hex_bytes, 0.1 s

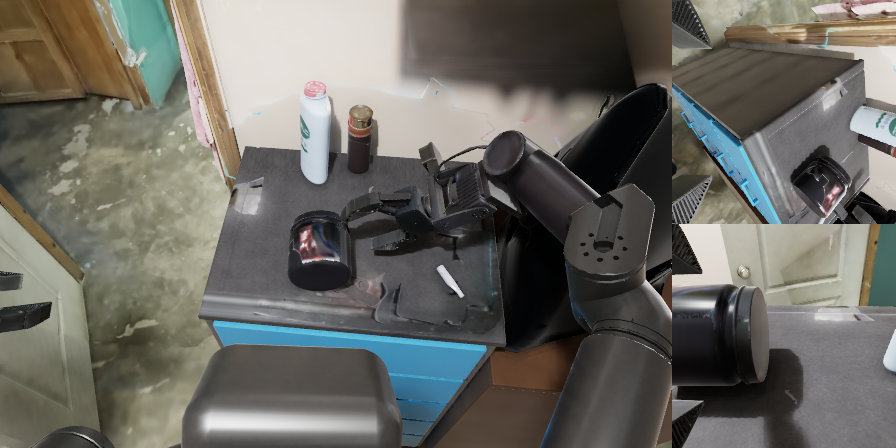R 28 768 508, -83 56 0, 56 83 -1, 102. L -462 688 341, 59 67 45, 76 -27 -59, 103. Camera 867, 0 82 57, 100 0 0

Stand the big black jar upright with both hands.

8008008008008008000088547F68607717947A4000
